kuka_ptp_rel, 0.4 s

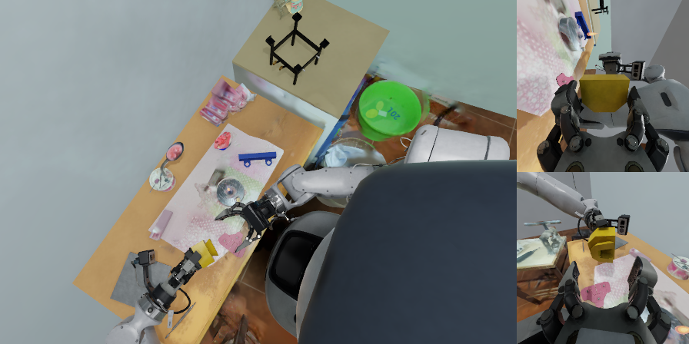R joints -103 -70 69 -110 -87 -34 -9, 310 23 227, 50 87 0, 87 -50 0, 93. L joints 39 -51 -19 -61 -58 -35 -79, 354 96 218, -24 -97 -9, -11 -7 99, 83. Camera 228 -7 972, 10 -22 -97, -90 -43 0

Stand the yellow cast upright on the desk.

R: GRIP(92.3)
L: PTP_REL {A1 0.53, A2 0.54, A3 3.24, A4 -0.59, A5 -7.09, A6 1.17, A7 1.90}
L: GRIP(42.2)
